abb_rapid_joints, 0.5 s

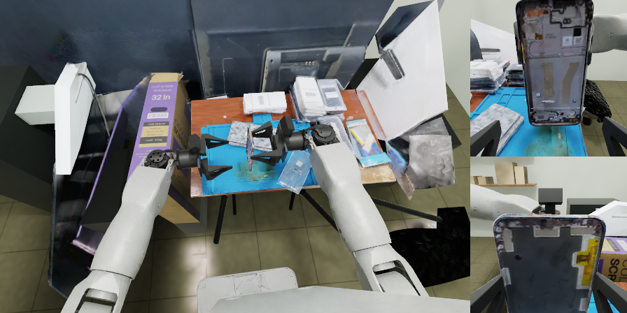R joints -5 -9 5 86 -9 0 86, 507 -39 211, 0 100 0, 100 0 -1, 74. L joints 8 22 -21 -79 23 -10 74, 511 39 167, 1 -100 0, -100 -1 0, 89. Torso joints -203. Base. Head -7 62. Camera 167 54 808, 46 -5 -89, -12 -99 0
T_ROB_R: MoveAbsJ [-4.5,-9.4,5.3,85.7,-9.3,0.3,85.7], vmax, fine, tool0;
T_ROB_R: g_MoveTo 74.0;
T_ROB_L: MoveAbsJ [8.2,21.9,-20.9,-79.2,23.2,-9.7,74.3], vmax, fine, tool0;
T_ROB_L: g_MoveTo 89.3;
Set_torso [-203.2];
Set_base [0.0,0.0,0.0];
Set_head [-7.0,62.3];

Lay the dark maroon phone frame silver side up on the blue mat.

T_ROB_R: MoveAbsJ [-4.6,-9.3,5.2,85.6,-9.4,0.4,85.7], vmax, fine, tool0;
T_ROB_R: g_MoveTo 69.4;
T_ROB_L: MoveAbsJ [8.3,21.0,-21.6,-79.2,22.2,-9.6,73.1], vmax, fine, tool0;
